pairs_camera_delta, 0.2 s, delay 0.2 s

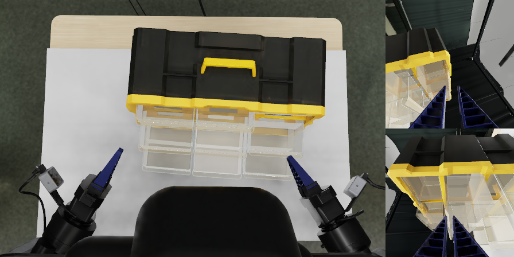R 214 68 1040, -47 -87 14, 0 15 99, 12. L -150 49 954, 49 -86 -15, -2 16 -99, 22. Camera 1233, 0 -16 -99

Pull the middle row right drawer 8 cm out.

R: position x=+0 y=+7 z=-1 rotation rx=-0.1 ry=-0.1 rz=+0.0 grip=-12 | L: position x=+0 y=+0 z=+0 rotation rx=+0.0 ry=+0.0 rz=+0.0 grip=+1
